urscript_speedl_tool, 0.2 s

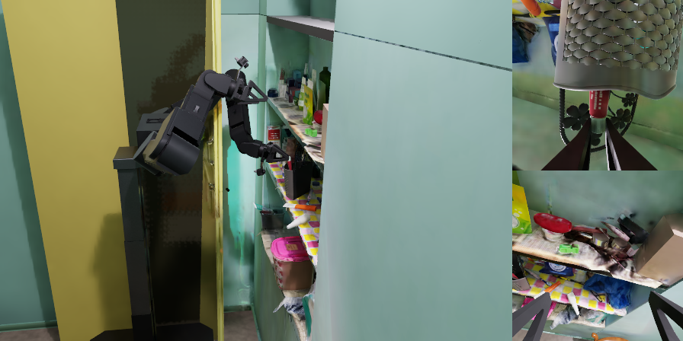R 12 299 1470, 92 37 13, 24 -27 -93, 99. L 121 598 1784, 94 21 -28, 27 8 96, 13. Camera 758, 0 34 94, 100 0 0

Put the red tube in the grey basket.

speedl(in_tool([0.000, 0.000, 0.000, 0.00, 0.00, 0.00]), a=5) # right
rq_move(2) # right
speedl(in_tool([0.027, 0.005, 0.005, 0.01, -0.01, 0.01]), a=5) # left
rq_move(255) # left
